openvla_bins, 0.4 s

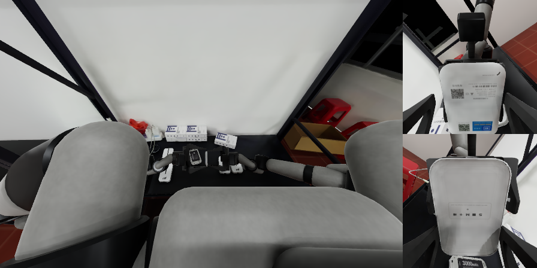R 32 113 522, -100 0 0, 0 -99 16, 62. L 12 105 493, 100 0 1, 1 99 -15, 75. Base. Camera 608, 0 -70 -72

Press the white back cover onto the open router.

128 128 128 128 128 128 161 128 128 128 128 128 129 171 128 128 128
